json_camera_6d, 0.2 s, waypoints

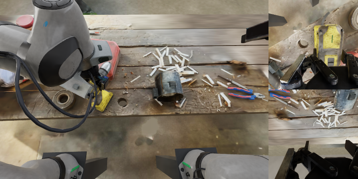R 351 -141 379, -1 -11 99, -100 0 -1, 88. L -162 -18 557, -4 43 90, -90 -40 15, 58. Camera 698, 2 -42 -91
{"right": {"position": [0.351, -0.141, 0.379], "rotation": [0.000, 0.994, 0.106, -1.000, 0.001, -0.009], "gripper": 0.088}, "left": {"position": [-0.162, -0.018, 0.557], "rotation": [-0.427, 0.809, -0.404, -0.903, -0.402, 0.151], "gripper": 0.058}}

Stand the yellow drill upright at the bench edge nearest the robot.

{"right": {"position": [0.351, -0.141, 0.379], "rotation": [0.000, 0.994, 0.106, -1.000, 0.001, -0.009], "gripper": 0.088}, "left": {"position": [-0.160, -0.018, 0.556], "rotation": [-0.436, 0.815, -0.382, -0.900, -0.402, 0.167], "gripper": 0.024}}
